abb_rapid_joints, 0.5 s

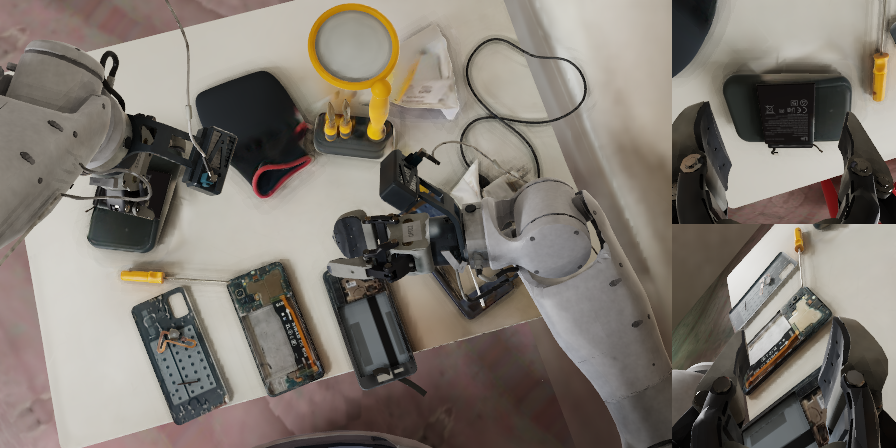R joints -70 -60 61 -90 2 -35 65, 390 -4 87, -2 98 -21, 78 -12 -62, 50. L joints -32 -74 72 -79 33 -46 15, 484 201 108, -1 -21 -98, -96 29 -5, 79. Camera 171 10 1084, 25 -1 -97, -6 -100 0
T_ROB_R: MoveAbsJ [-69.5,-59.8,61.4,-89.7,1.6,-34.9,65.3], vmax, fine, tool0;
T_ROB_R: g_MoveTo 50.0;
T_ROB_L: MoveAbsJ [-32.4,-74.4,71.8,-78.6,32.6,-46.3,15.4], vmax, fine, tool0;
T_ROB_L: g_MoveTo 79.3;

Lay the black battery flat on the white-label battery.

Stop;
